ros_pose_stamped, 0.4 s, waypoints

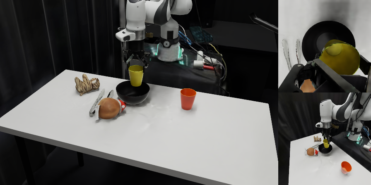R 461 -40 165, 0 1 -100, -4 100 1, 77. Camera 1596 388 756, -81 -29 -51, -35 94 1
pose: {position: {x: 0.4608, y: -0.0403, z: 0.1647}, orientation: {x: -0.018, y: 1.000, z: 0.003, w: 0.000}}
gripper: {position: 0.0773}

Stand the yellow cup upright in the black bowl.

pose: {position: {x: 0.4686, y: -0.0490, z: 0.1642}, orientation: {x: -0.018, y: 1.000, z: 0.004, w: 0.000}}
gripper: {position: 0.0376}
